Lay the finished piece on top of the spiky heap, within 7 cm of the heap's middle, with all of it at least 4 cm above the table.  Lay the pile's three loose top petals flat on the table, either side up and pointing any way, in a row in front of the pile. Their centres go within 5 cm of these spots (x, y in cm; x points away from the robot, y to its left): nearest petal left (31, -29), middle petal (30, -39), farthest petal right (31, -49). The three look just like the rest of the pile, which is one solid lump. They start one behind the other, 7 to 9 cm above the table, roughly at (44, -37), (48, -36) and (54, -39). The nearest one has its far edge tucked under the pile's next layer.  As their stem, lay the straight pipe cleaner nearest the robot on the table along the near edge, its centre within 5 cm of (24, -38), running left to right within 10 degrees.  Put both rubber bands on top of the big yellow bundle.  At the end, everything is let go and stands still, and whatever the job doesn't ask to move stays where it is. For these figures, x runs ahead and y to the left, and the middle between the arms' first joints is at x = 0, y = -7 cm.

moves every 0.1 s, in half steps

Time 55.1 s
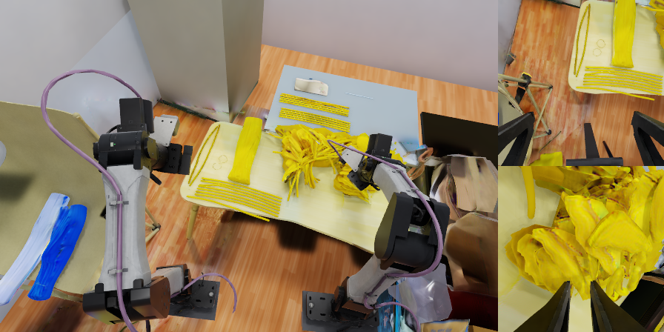C559 R601710365520589541575460552018 L454653346507587548599500485090

R513504530508502497500
R512502526506502497500
R512498522
R509496521
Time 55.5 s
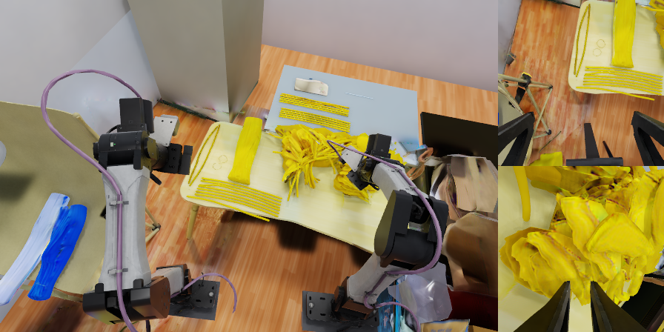C559 R601711366520589541575459552018 L454653346507587548599500485090

R509494521
R509494521
R509494521
R509496519
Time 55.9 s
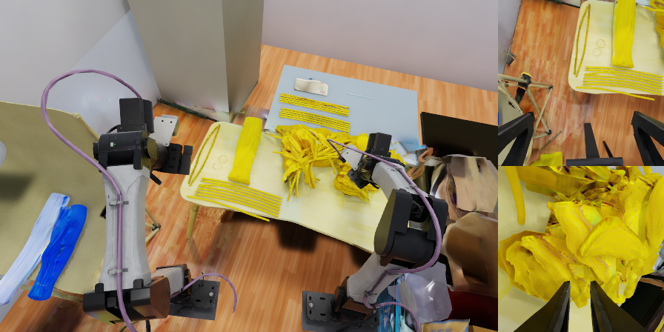C559 R602710367521588542575458551018 L454653346507587548599500485090

R506498511
R505500505
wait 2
R499486492
R493472483
R495472479512490486500
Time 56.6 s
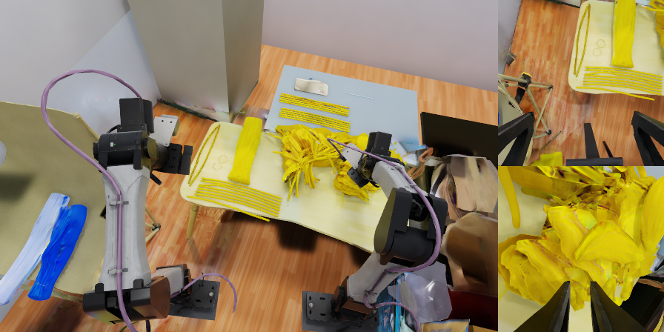C559 R602710368521588543575457551018 L454653346507587548599500485090

R496472474522480472500
R498478472537466454500
R502482486549456437500
R506478501554452433500
